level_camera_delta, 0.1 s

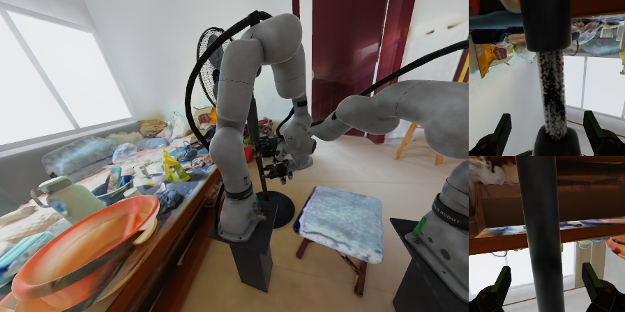R 83 543 883, -99 12 3, -3 1 -100, 91. L 80 315 880, -72 4 69, -69 1 -72, 91. Camera 883, -8 39 92, 98 20 0

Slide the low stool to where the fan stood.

R501504501499499499501 L498497500500499502501
